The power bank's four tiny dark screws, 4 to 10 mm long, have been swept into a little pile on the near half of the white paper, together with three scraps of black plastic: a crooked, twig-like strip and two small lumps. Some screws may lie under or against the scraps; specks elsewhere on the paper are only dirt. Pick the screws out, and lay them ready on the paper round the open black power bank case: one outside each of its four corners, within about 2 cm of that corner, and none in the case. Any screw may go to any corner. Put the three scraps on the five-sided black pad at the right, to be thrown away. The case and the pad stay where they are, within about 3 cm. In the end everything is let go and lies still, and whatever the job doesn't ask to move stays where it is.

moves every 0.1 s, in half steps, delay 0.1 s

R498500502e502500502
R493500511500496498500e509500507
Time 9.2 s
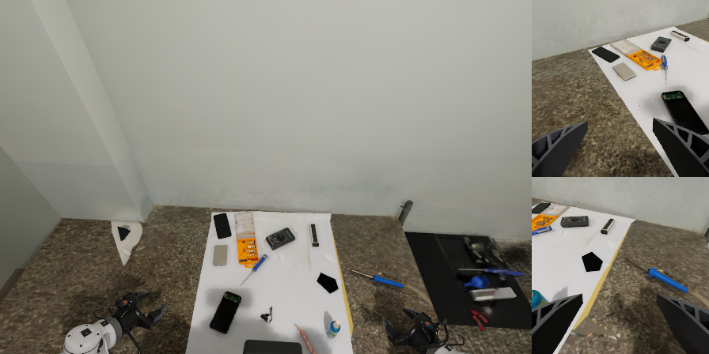C546 R614750327476558578595497531080e599718205 L411749341538559571588501452081e415752233

R483500521502490496500e521500517
R474500532504484496500e530502524
R467500542504480494500e540502533
R457500549503474492500e547500543
R448500556505470490500e554498552
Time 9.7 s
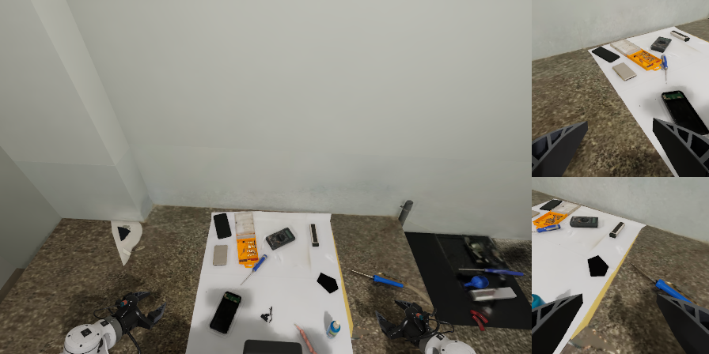C546 R609750334469558575590492543080e606718211 L411749341538559571588501452081e415752233

R438502560505466488500e557496562
R426502563505464486500e559492572
R416500564507460485500e558490582
R406500561509456483500e555486592
R398502557509454481500e551480601
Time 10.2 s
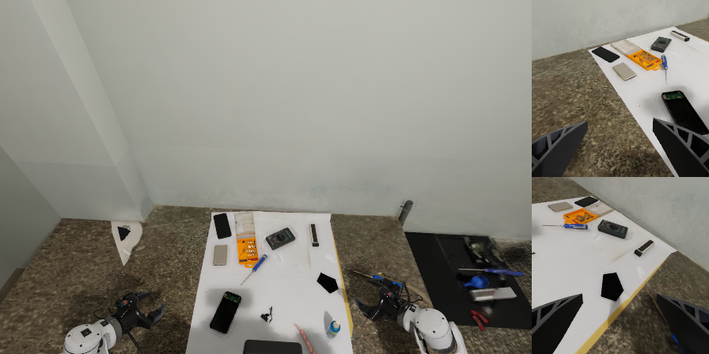C546 R591750349454559566570478568080e620716229 L411749341538559571588501452081e415752233

R389504552509450479500e546476611
R383508544508448477500e536470620
R378512535508446475500e527464624
R375514525508446475500e515460625
R377520515510444473500e501456628
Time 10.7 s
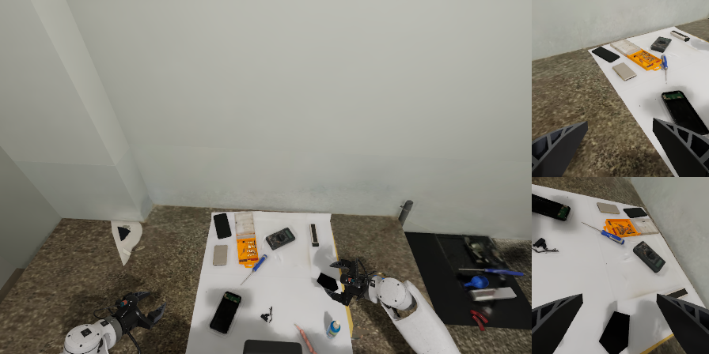C546 R562752361440565547527462588080e629709257 L411749341538559571588501452081e415752233

R376522507512442473500e489452629
R383528494510442471500e475444626
R389534486510442469500e461440623
R396540477510444469500e448440616
R408544470510444469500e437440607
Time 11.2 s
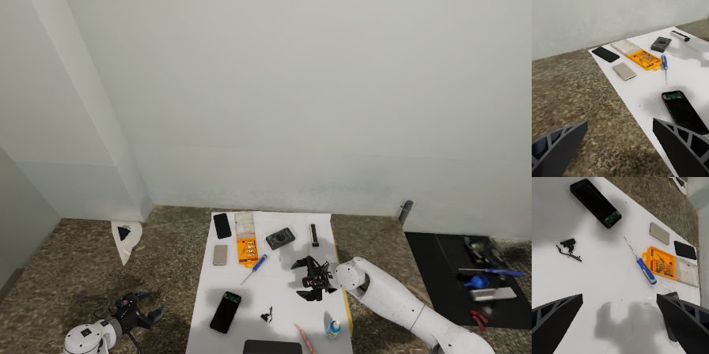C546 R532759360440577523471453583080e623696288 L411749341538559571588501452081e415752233

R419548464510444467500e427442597
R433548463510446467500e420444588
R443550462508446467500e413446578
R457552463508450467500e408450567
R467552462508452467500e406452555
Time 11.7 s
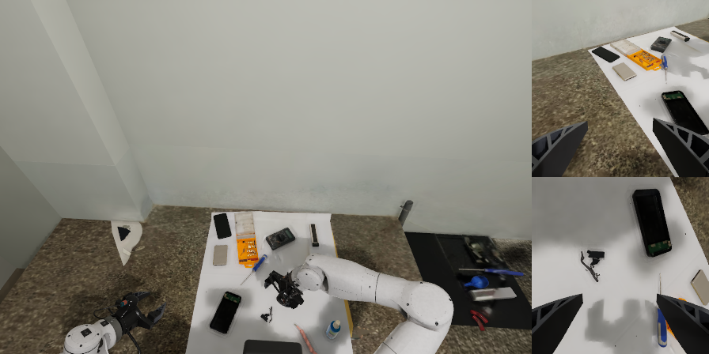C546 R515769352455589505427460556080e607683310 L411749341538559571588501452081e415752233

R478548465508454469500e407458545
R486544471508456471500e408462535
R494542474506460474500e412468526
R500538478506466474500e417474520
R505534484506470475500e425478513
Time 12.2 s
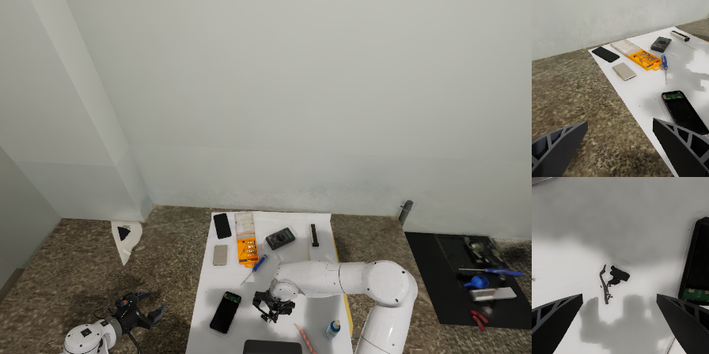C546 R509782343482598498403482516080e582672321 L411749341538559571588501452081e415752233

R507528485505472480500e434482509
R507522491505478482500e444486506
R508518493503482486500e456490503
R508512495501488490500e468494502
R506506500502494494500e482496499
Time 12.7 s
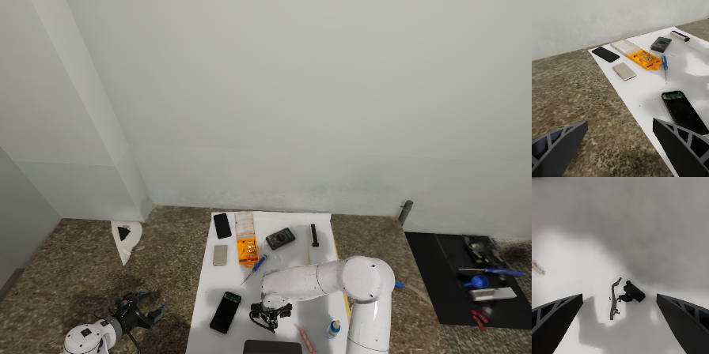C546 R510788339498600499400498495080e567669323 L411749341538559571588501452081e415752233

Re492498501
hold
hold
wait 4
R500504500500500500460
R502506500500500500460
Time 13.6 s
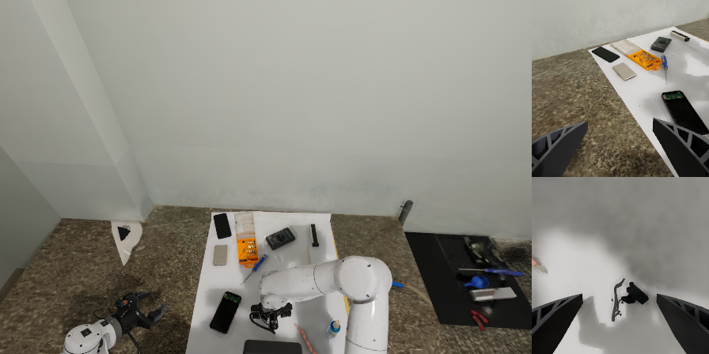C546 R511789339500600500400500493073e566668323 L411749341538559571588501452081e415752233

R502508500500500500460
R502508498500500500464
R500508498500500500476
R500510496500500500490
R502510496
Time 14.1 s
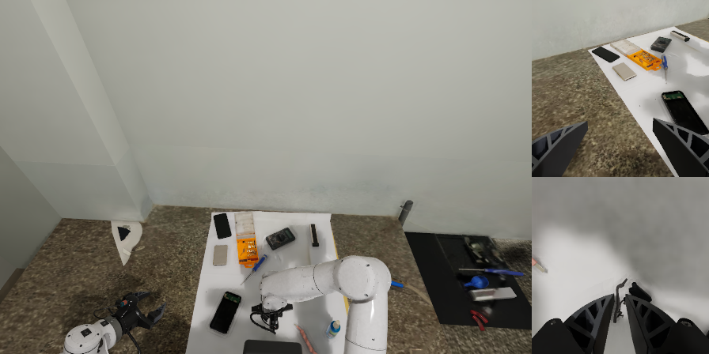C546 R511790340500600501400500493013e565669324 L411749341538559571588501452081e415752233

R502510496
R502508496
R502508496
R502510496
R502510496
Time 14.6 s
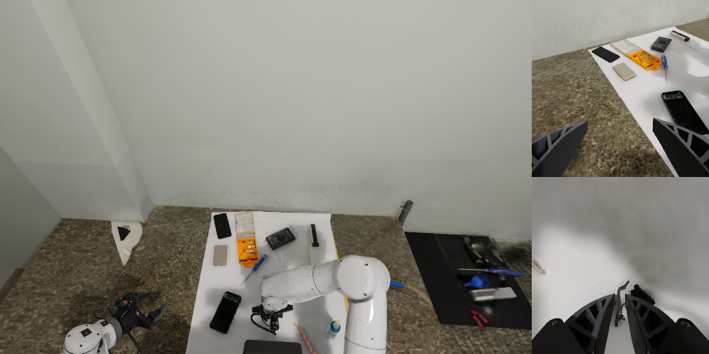C546 R512792340500600501400500493012e565670324 L411749341538559571588501452081e415752233

R500508496
R498508496
R498508498
R500508498
R500508498
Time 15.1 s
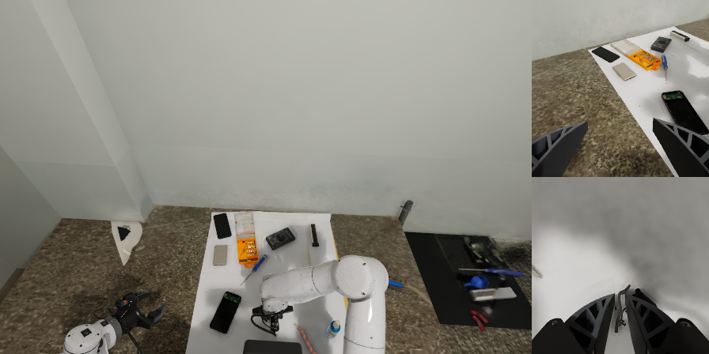C546 R512794339500600501400500493012e564671325 L411749341538559571588501452081e415752233

R500508498
R498508498
R498508498
R500508498
R500508498
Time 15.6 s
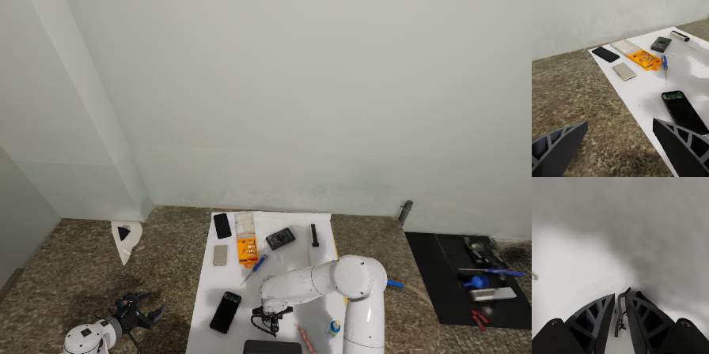C546 R512795339500600500400500493012e564672326 L411749341538559571588501452081e415752233

R498508498
R498508498
R500508498
R500508498
R500508498
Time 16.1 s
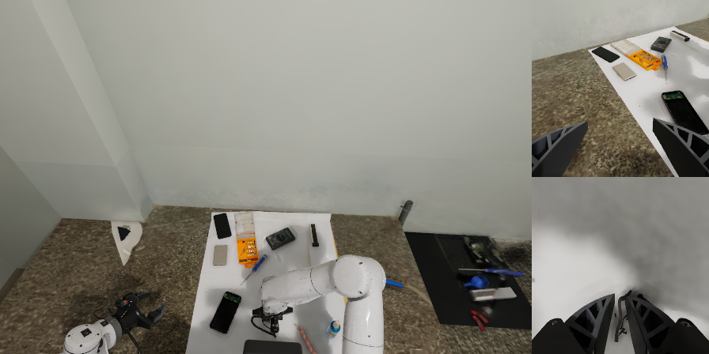C546 R512796339500600501400500493012e564673326 L411749341538559571588501452081e415752233

R498508500
R498508500
R498508498
R500508498
R500500500
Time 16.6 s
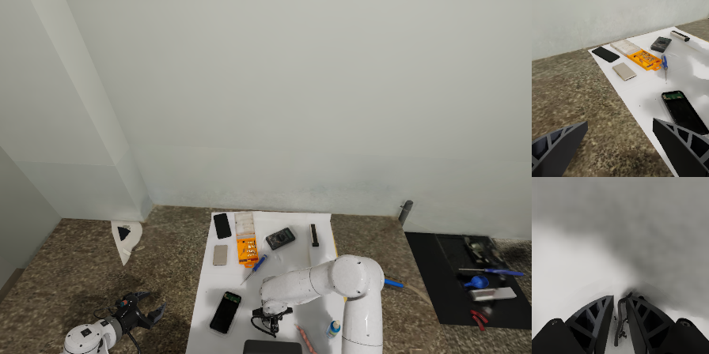C546 R512798339500600501400500493012e563674327 L411749341538559571588501452081e415752233

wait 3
R500500498
R500500496
R500500496498500500495
R500500498498500500495
R500500498500500500495
R500502498500500500495
R500502498500500500495
hold
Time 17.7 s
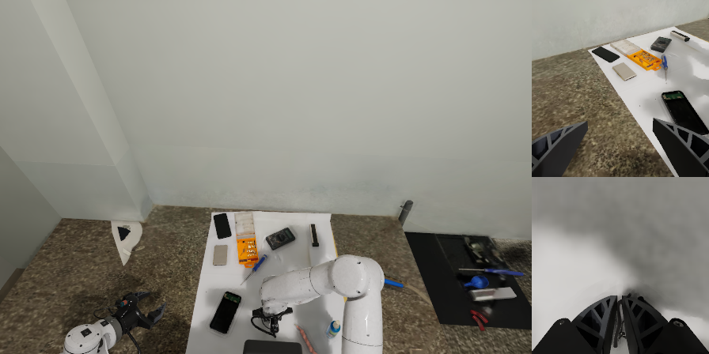C546 R512798339500600500400500493005e563673326 L411749341538559571588501452081e415752233

hold
R500490498500500500507
R500480498
R498464500
R496454500
R496468500
R498488500
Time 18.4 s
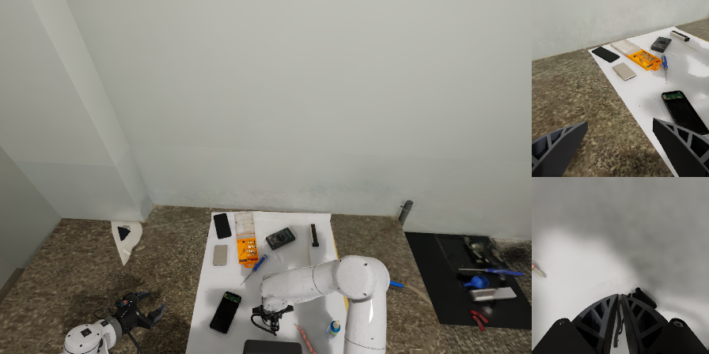C546 R512791339500600500400500493005e565670324 L411749341538559571588501452081e415752233

hold
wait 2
R498498502500504502500e504500500
R499498514500516504500e508502499
R502496532501534508500e514504499
R508496552503550510500e522506500
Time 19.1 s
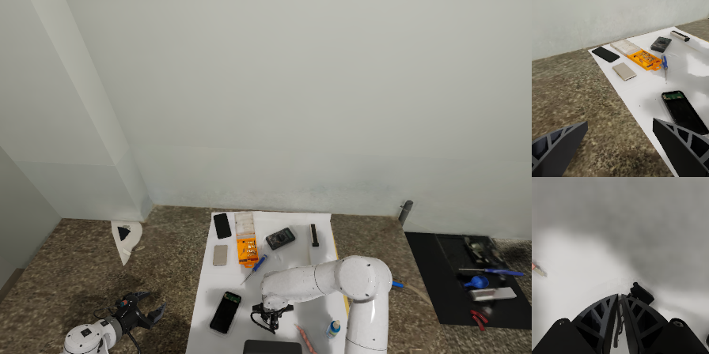C546 R512790341498600500400498501005e567669324 L411749341538559571588501452081e415752233

R519496567503564512500e530508500
R529496576503574512500e534510498
R546496587503582512500e538512497
R562496590503588510500e542512495
R583498590503594508500e544514495
